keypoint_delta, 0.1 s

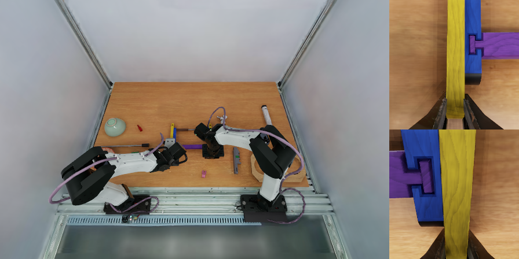R 90 844 331, 3 100 0, 100 -3 1, 14. L -124 834 330, 0 87 50, 100 0 1, 14. Camera 858, 0 86 51, 100 0 0

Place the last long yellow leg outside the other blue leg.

R496501504509499500481501500 L499503499485500498513501498
